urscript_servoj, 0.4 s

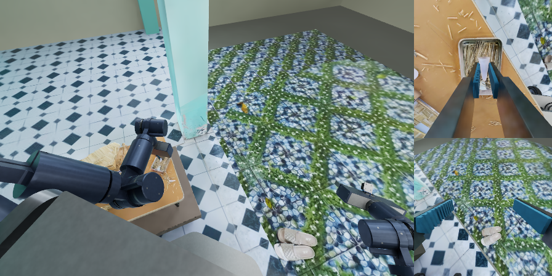R joints 111 -91 72 78 -10 -53 -157, 634 -404 168, 74 0 -68, 0 -100 -1, 92. L joints -114 -115 61 -73 31 76 9, 522 440 47, 17 2 -99, 15 -99 0, 13. Torso joints 491. Base. Head 22 52. Camera 145 29 860, 57 23 -79, 38 -93 1
servoj([1.9362, -1.5804, 1.2603, 1.3574, -0.1773, -0.9242, -2.7484]) # right
rq_move(1) # right
servoj([-1.9955, -2.0034, 1.0585, -1.2735, 0.5383, 1.3268, 0.1587]) # left
rq_move(220) # left
set_torso([0.491])
set_base([0.000, 0.000, 0.0000])
set_head([0.3854, 0.9074])

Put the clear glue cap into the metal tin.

servoj([-1.9969, -1.9864, 1.0664, -1.2232, 0.5263, 1.2956, 0.1559]) # left
rq_move(227) # left
set_base([0.000, 0.000, -0.0003])
set_head([0.3831, 0.9056])
